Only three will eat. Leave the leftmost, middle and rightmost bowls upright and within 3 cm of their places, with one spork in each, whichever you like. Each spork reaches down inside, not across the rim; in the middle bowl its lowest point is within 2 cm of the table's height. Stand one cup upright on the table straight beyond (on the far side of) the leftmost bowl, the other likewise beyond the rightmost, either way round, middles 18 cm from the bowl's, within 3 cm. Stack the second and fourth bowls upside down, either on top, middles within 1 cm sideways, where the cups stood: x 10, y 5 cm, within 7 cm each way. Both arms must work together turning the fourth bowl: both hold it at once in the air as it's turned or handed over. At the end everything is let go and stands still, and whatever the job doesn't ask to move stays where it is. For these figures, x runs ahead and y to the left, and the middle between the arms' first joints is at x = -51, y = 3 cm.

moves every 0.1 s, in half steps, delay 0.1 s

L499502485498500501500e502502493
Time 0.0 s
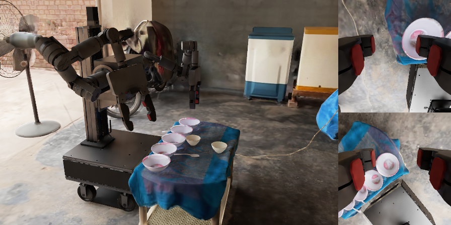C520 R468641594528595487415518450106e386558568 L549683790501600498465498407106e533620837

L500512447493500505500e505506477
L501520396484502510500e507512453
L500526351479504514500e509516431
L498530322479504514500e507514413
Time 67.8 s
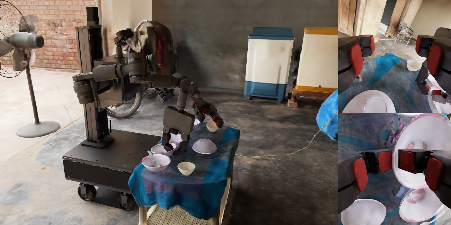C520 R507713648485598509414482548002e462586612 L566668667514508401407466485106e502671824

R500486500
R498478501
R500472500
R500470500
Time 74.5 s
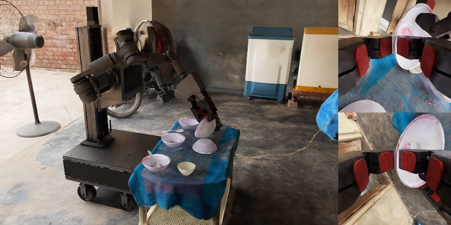C520 R560657635550578462455561566002e455566631 L566672653514513402408464482002e505669813

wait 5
R497494503500500500529
R492488507500500500529
R488482508500500500540
R488480508500500500512
R487480511500500500524e502504493
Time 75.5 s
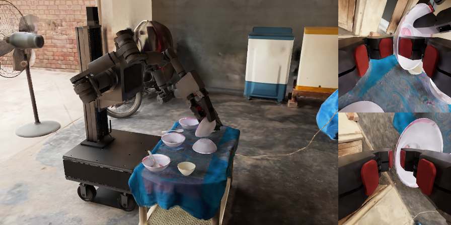C520 R559653635550577461456561565045e455565631 L566672653514513402409463482002e505669813

R486478514500498500510e504506492
R492488507
R492488507500500500540
R488482513500500500540
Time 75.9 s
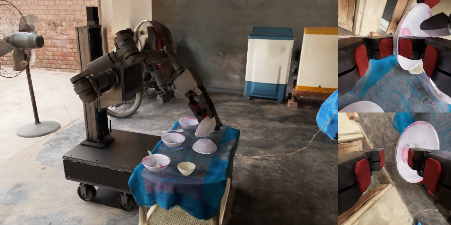C520 R557650637550577461456561565073e454565631 L566672653514513402409463482002e505669813

R491488505500500500527
R493488509500500500507e503506497
R487482511e504506499
R491488510
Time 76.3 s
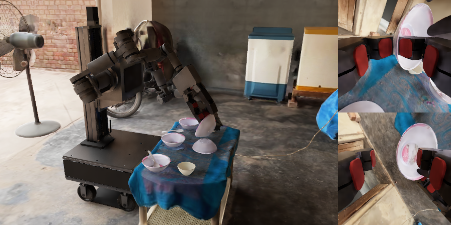C520 R554646638550577461456562565106e454564631 L566672653514513402409463482002e505669813

R492488507
R489482510
R493486509
R498496505
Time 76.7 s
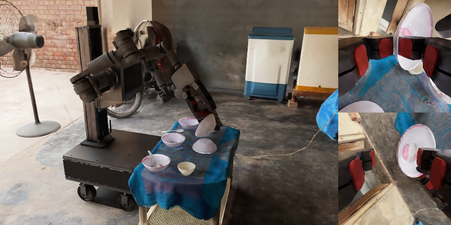C520 R553643639550577460457562565106e454563632 L566672653514513402409463482002e505669813

Re505508496
Re506508494
hold
hold
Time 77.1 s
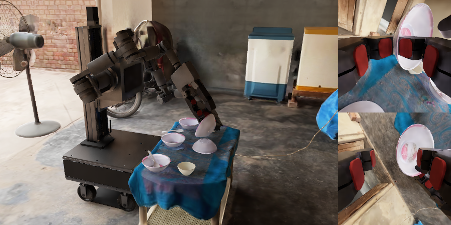C520 R552643640550577461457562565106e454564632 L566672653514513402409463482002e505669813

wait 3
R471492432487512505500e498496494
R414464312464534513500e492488490
R396448291460540514500e492486488
R440466392479522507500e495492491
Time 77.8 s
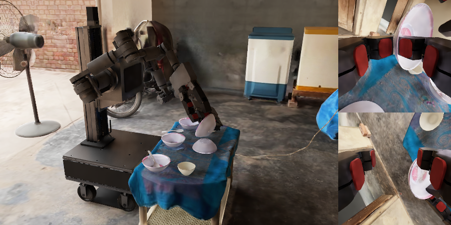C520 R542639617539572443462569561106e453563631 L566672653514513402409463482002e505669813

R486492478496504501500
hold
hold
hold
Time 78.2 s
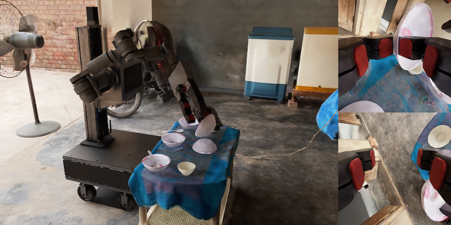C520 R537636609534570437464572560106e453562630 L566672653514513402409463482002e505669813

hold
L501502502501500496498e500500500
L501506504502500489498e497502503
L500514506505502479498e491506503
L500520511508502468498e485512505
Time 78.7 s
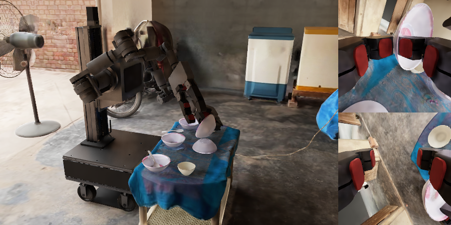C520 R537636609534570437464572560106e453562630 L566673653515513402407469482002e504669813

L498526513511500458498e478516510
L500528517514500448498e472518512
L501528521515502441498e471520513
L500528523516502437498e467520514
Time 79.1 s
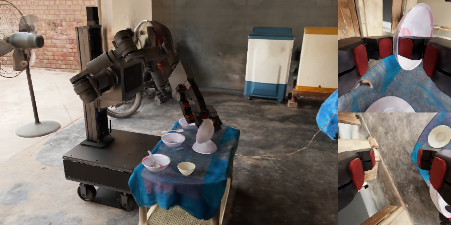C520 R537636609534570437464572560106e453562630 L566678656519516403402503481002e500672815

L499526526517502435498e464522517
L499522526520502431498e463520515
L499516528521502429498e461520516
L500510530521502429498e461518516
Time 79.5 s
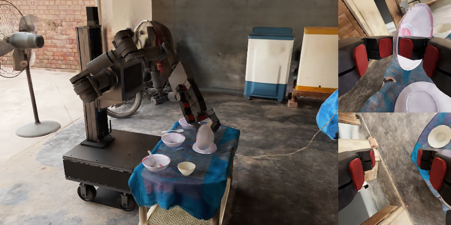C520 R537636609534570437464572560106e453562630 L566683661526518405415551486002e492677818

L500508530520504431498e459518517
L500502530521504433498e461516516
L497498529520502438498e462514518
L499494528520500442499e464512517
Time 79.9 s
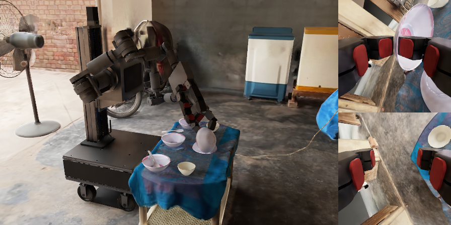C520 R537636609534570437464572560106e453562630 L565684667533518407450587499002e485680821

L501494525517500447499e467510514
L499492522516500454499e472508512
L498492520513500464499e478506510
L499494515510500473499e484504508
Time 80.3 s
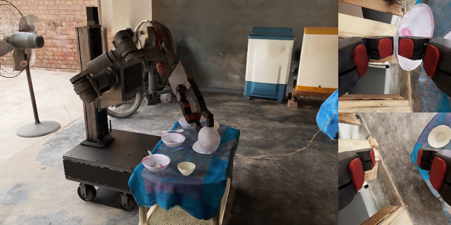C520 R537636609534570437464572560106e453562630 L566682672539516409484598510002e478682824

L499496509505500485499e491502503
L499498503502500495499e496500501
hold
hold
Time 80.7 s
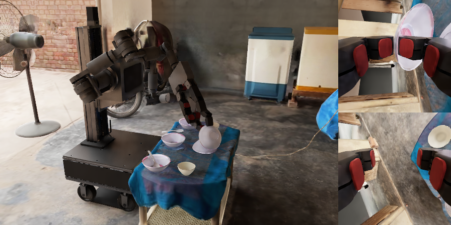C520 R537636609534570437464572560106e453562630 L566682674541515410493599514002e477682825

hold
hold
L499512503
L498522505497500499499
L498518505
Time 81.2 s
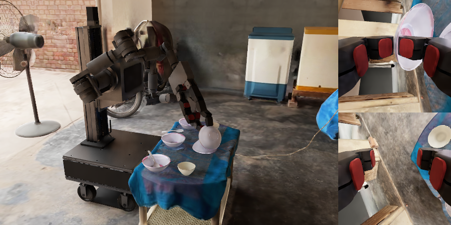C520 R537636609534570437464572560106e453562630 L566683674541515410493599513002e476682826

L499514503
L500514500
L498510501499500498534
L499506503499500498534
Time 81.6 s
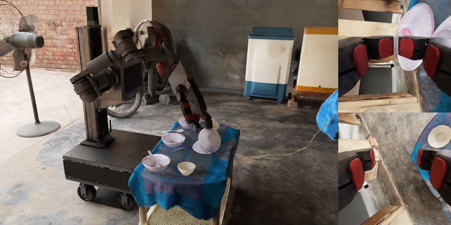C520 R537636609534570437464572560106e453562630 L565686675541514410493599513003e476682827

L501500502502500499540
L501498497503500501515
L499494498508498506540
L498490501513498506531
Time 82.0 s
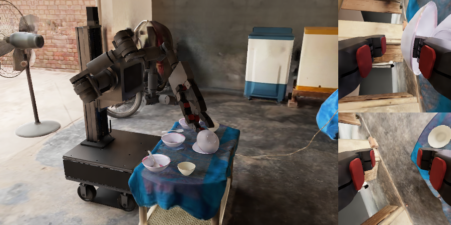C520 R537636609534570437464572560106e453562630 L564687675541517410493599515066e476682827

L498486501517498507533e513500466
L498488501520498508521e526496461
L504498501526498512506
L505510496533498514500
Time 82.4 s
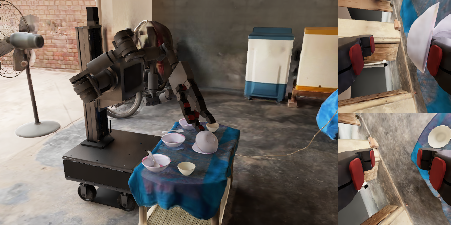C520 R537636609534570437464572560106e453562630 L564685675540531414487595527106e480681818

L505516496535500515500
L503514497535500515500e605440431
L501514497535500515500
L503516501535500515500
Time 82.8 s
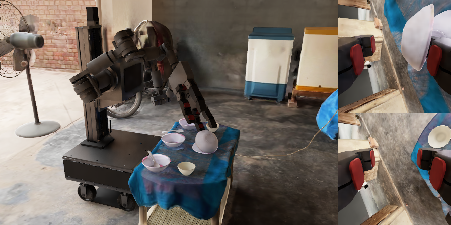C520 R537636609534570437464572560106e453562630 L565689674536555425476583550106e497672803

L500514500536500517500
L498514501536500517500e582390437
L496510501533500516500e574382446
L500512506535500515500
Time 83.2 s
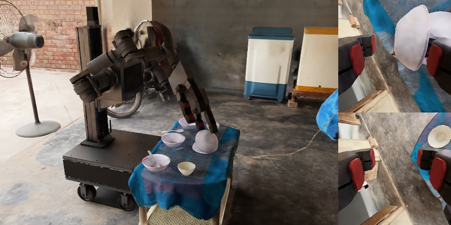C520 R537636609534570437464572560106e453562630 L564693674527577442467564569106e513652787

L499508509535500515500
L494504508533502516500e523360434
L492502513523502511500e519394464
L491500518515500507500
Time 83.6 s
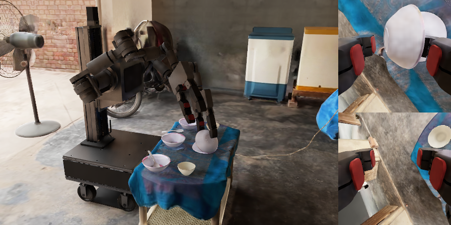C520 R537636609534570437464572560106e453562630 L563696676517591462461541582106e520628775

L490506520510500505500
L488510521508500504500
L488514521e511494513
L490516520e517504524
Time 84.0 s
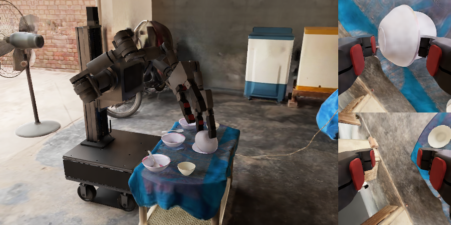C520 R537636609534570437464572560106e453562630 L561698680514594469460534585106e521622774

L493518522497500499500
L492516520495500498500
L491518522492500496500
L491516522492500496500
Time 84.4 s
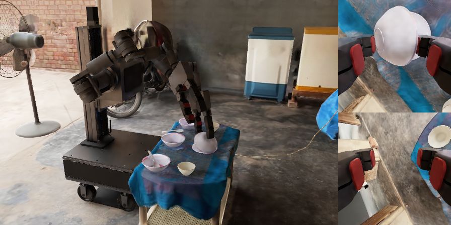C520 R537636609534570437464572560106e453562630 L559700684515593466460537584106e524627781

L492516524492500496500
L492516524492500496500
L490512527494500496500
L489508527495500498500
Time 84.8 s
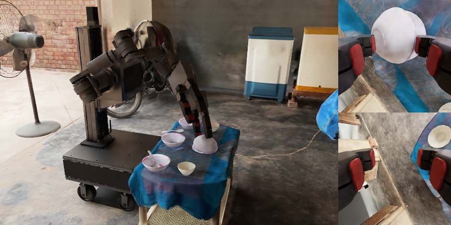C520 R537636609534570437464572560106e453562630 L557703688518590461462543582106e525637790

L493506517
L495502515
L493496517
L493496515e492514501
